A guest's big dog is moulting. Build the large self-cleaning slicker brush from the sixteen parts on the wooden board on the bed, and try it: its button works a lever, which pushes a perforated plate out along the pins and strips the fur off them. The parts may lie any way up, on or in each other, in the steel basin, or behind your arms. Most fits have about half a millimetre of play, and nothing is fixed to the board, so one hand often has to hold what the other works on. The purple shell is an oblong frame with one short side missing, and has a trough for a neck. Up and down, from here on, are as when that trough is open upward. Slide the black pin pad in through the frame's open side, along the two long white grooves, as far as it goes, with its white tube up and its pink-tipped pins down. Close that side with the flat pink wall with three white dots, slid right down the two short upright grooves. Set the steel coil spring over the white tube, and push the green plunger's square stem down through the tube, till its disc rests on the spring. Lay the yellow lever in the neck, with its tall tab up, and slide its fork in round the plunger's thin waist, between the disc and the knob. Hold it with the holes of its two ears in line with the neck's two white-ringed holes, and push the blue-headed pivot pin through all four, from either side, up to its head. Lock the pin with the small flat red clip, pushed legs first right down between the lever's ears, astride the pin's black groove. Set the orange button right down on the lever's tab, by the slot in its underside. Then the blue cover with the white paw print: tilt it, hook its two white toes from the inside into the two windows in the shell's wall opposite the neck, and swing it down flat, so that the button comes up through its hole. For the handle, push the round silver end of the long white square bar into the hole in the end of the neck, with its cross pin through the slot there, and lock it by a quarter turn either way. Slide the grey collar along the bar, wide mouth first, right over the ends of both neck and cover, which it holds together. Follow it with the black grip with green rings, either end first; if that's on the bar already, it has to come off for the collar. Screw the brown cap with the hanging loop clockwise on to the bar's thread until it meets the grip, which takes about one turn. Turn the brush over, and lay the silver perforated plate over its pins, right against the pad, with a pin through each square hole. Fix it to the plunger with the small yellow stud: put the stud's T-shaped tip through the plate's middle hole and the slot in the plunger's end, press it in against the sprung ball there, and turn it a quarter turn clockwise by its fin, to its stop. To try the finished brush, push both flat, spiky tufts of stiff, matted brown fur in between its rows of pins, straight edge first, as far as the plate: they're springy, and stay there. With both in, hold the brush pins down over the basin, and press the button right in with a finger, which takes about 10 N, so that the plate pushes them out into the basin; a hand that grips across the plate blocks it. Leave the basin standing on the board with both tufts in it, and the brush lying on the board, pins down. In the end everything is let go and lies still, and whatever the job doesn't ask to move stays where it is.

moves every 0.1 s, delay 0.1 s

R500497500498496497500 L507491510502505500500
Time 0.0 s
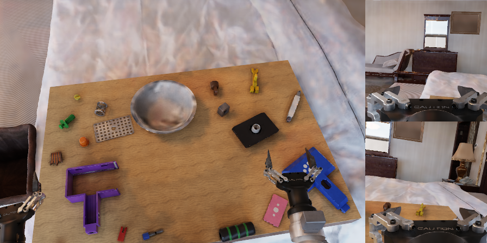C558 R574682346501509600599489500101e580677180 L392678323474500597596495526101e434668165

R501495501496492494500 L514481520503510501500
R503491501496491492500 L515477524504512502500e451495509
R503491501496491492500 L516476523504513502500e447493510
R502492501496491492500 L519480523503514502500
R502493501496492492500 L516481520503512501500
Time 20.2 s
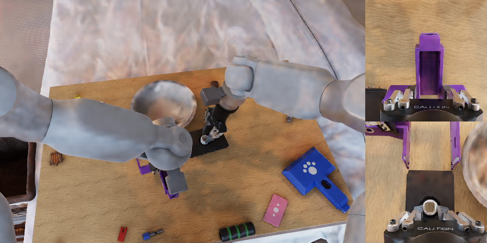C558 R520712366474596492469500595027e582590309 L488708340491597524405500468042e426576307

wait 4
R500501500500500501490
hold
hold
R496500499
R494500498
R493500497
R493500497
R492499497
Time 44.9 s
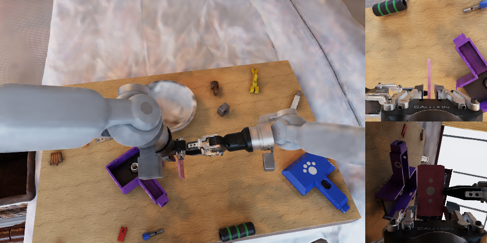C558 R499684341403525494476405481047e610601295 L499680334524595518403526495020e409561290

L500508501
L500506501
L500505501
L500504501
L499503501
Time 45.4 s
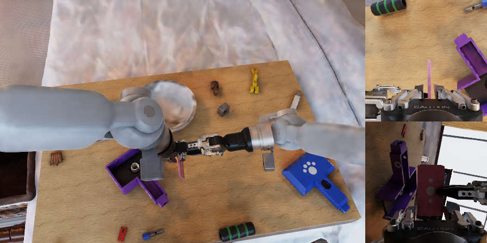C558 R499684341403525494476405481047e610601295 L500683334524595518403525495020e410562292

L498502501
L498501501501500500481
L499501500500500500481
L499501499500499500489
hold
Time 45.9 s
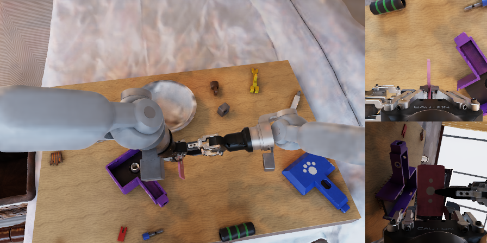C558 R499684341403525494476405481047e610601295 L499683335524595519403525495004e410562292

hold
hold
hold
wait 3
R500500501500500500514
R500500501500500500513
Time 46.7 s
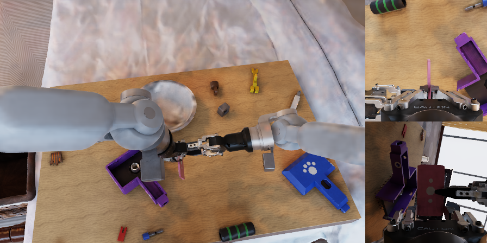C558 R499684341403525494476405481048e609601295 L499683335524595519403526495004e410562292

R500500501500500500510
hold
hold
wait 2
R510498500 L491504508497493502496
R520495501 L483509516494486503496
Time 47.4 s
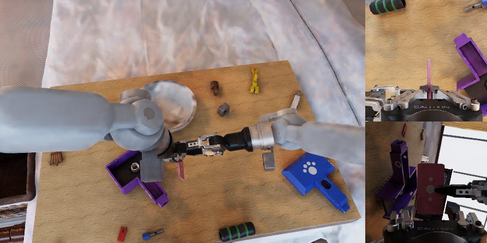C558 R499683341403525494477405481058e610600294 L498683335523596518403524491005e410563292

R526495504 L479513521494484504496
R524494504 L479513520494484504496
R517496503e500489498 L479513519494484504496
R511498503e496489501 L479513520494484504496
R505500501 L479513520493483505496
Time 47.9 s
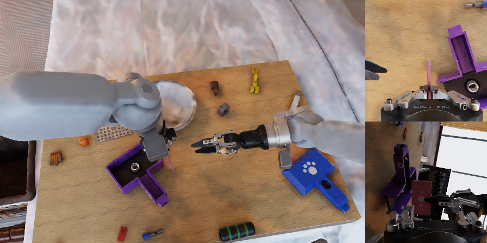C558 R509681342403525494476405482058e612598292 L487689345511599512409515461005e413566296

R502500501 L480512519494484504496
L488507513497490502496
Re495493503 L489507510497492502496
Re493492504 L489508509496491503496
L488508510496491503496
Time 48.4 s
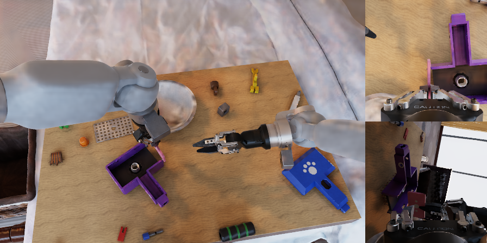C558 R509681342403525494476405481058e611596293 L480694352504600506419507442005e416569300

L492506508497494502496
L495506506499495501496
L496507503499496501496
Re493492504 L496508502498497501496
Re492492505 L496507502498497501496
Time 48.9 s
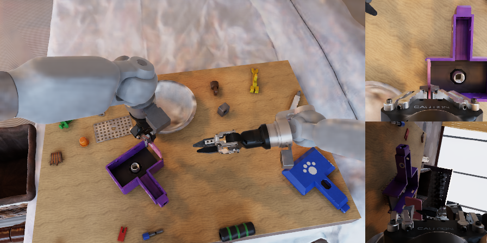C558 R510681342403525495476405481058e610595293 L477696355502600503424503435005e418572302

L497506502
L499506501e497508503
L500507499e497508503
L501505498
hold
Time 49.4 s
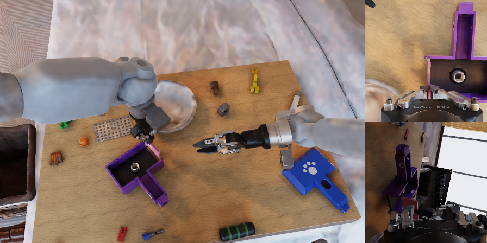C558 R510681342403525494476405481058e609594294 L476699355501600502425502434005e418575303

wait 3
L501500500
L502500500
L503500500500501500496
L503500500499502500496
L503500500
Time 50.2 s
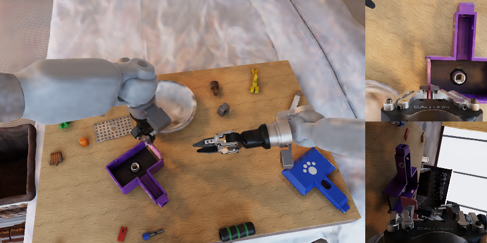C558 R510681342403525494476405481058e608594294 L477699355501600501424502435005e418575304

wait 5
L500500500
L500499500
L500499499
L500502500
L500505500
L500508500
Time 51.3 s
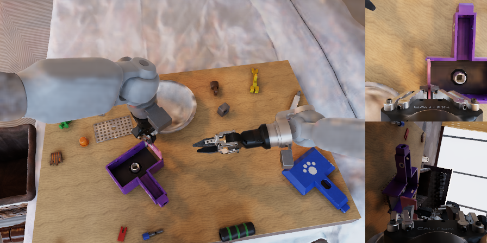C558 R510681342403525494476405481058e608594294 L477699355501600501424501435005e419576304

L499508500
L498508501
L498508501e497509503
L499508501e497509503
L500507501
